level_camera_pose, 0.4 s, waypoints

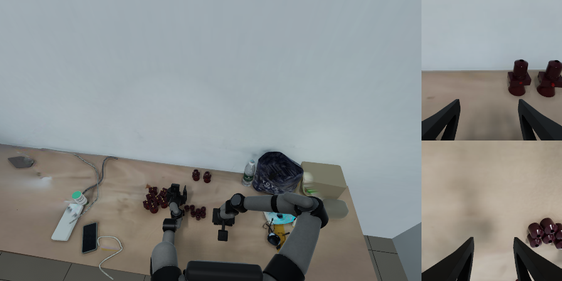R 72 1086 436, -1 100 4, -100 -1 8, 40. L -160 1117 654, 13 20 97, 99 2 -13, 59. Camera 1240, 1 74 67, 100 -1 0
R518771359499600504400499508040 L460779413513520597599502487059

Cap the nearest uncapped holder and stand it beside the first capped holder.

R483779373498597526400500495040 L430783389486521597599500514059
